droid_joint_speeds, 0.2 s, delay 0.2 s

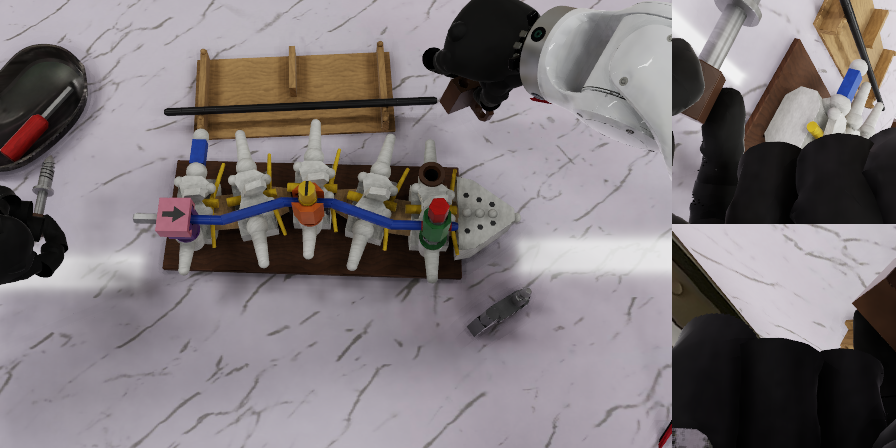R joints -50 -54 35 -77 -70 -22 14, 551 -140 86, 0 7 -100, -87 -48 -3, 18, tips -12 -129 206, -5 -150 197, -24 -125 103, -9 -127 94, 10 -120 89. L joints 84 -25 -59 -78 133 0 69, 391 331 71, 48 -1 -88, 1 -100 2, 14, tips 1 149 191, 4 161 184, -15 136 94, 0 135 82, 16 127 79. Camera 151 -2 700, 35 2 -93, 0 -100 -2

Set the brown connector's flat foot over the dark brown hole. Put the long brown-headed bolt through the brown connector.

[-0.62, 0.12, 0.50, -0.10, 1.08, 0.02, -0.44, 1.00, 0.000, 0.000, 0.000, 0.000, 0.000, 0.000, 0.000, 0.000, 0.000, 0.000, 0.000, 0.000, 0.000, 0.000, 0.000, -0.14, -0.27, -0.27, -0.80, -1.16, -1.44, -1.56, 1.00, 0.000, 0.000, 0.000, 0.000, 0.000, 0.000, 0.000, 0.000, 0.000, 0.000, 0.000, 0.000, 0.000, 0.000, 0.000]
